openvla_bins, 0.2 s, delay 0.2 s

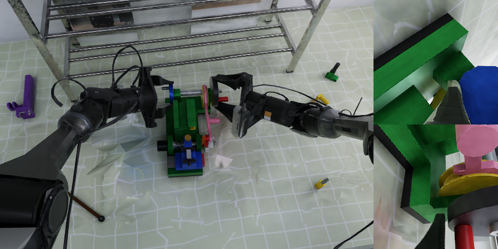R 84 -84 731, -82 -37 44, -3 -74 -67, 78. L -48 -78 727, 60 -20 77, -7 -98 -21, 52. Camera 676, 0 -48 -88

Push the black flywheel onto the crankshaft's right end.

129 128 128 128 127 127 235 128 127 128 128 128 128 170
